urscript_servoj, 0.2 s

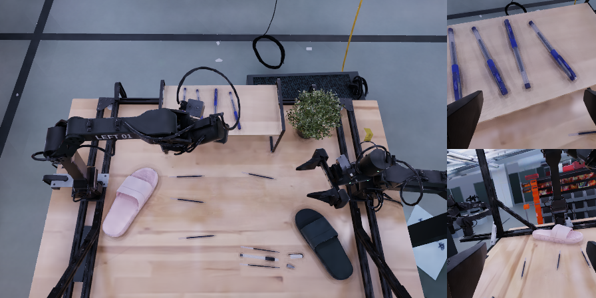R joints -6 4 0 8 -18 13, -28 -216 220, -20 98 9, 96 22 -20, 80. L joints 6 100 96 -61 -39 -62, 138 67 261, 65 -29 -70, -30 -95 12, 80. Camera -300 20 1051, 41 -1 -91, 0 -100 1
servoj([-0.1007, 0.0692, 0.0081, 0.1468, -0.3083, 0.2269]) # right
rq_move(0) # right
servoj([0.1021, 1.7441, 1.6796, -1.0662, -0.6733, -1.0775]) # left
rq_move(0) # left

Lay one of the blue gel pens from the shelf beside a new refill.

servoj([0.1512, 1.9330, 1.8534, -1.1503, -0.6887, -1.1621]) # left
